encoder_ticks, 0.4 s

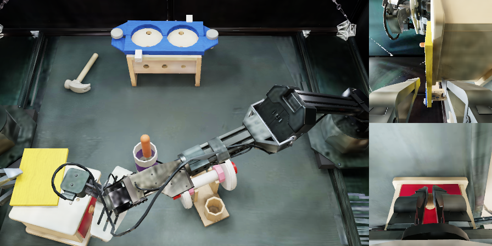R joints 24 56 -51 -20 64 46, -216 157 57, 13 45 -89, -96 28 0, 5. L joints -107 25 53 54 96 -80, -154 334 115, 33 -94 -1, 0 1 -100, 34. Camera -500 -11 857, 55 -3 -84, -2 -100 2
2316,2680,1463,1823,2779,2576,5,829,2329,2648,2659,3145,1138,34

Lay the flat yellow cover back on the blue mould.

2316,2680,1462,1823,2779,2575,5,828,2329,2649,2660,3150,1136,0
